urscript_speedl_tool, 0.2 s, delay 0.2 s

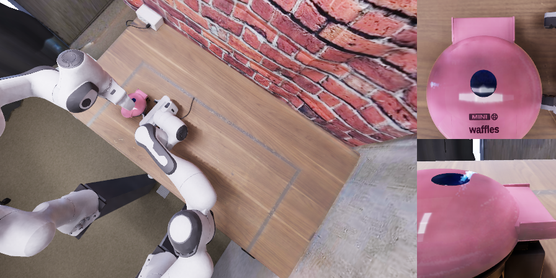R -305 861 285, -68 48 56, 64 1 77, 77. L -395 726 284, -2 100 -3, 81 0 -58, 78. Camera 899, 0 99 14, 100 0 0

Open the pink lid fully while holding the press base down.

speedl(in_tool([0.000, 0.000, 0.000, 0.00, 0.00, 0.00]), a=5) # right
rq_move(0) # right
speedl(in_tool([0.000, 0.000, 0.000, 0.00, 0.00, 0.00]), a=5) # left
rq_move(1) # left
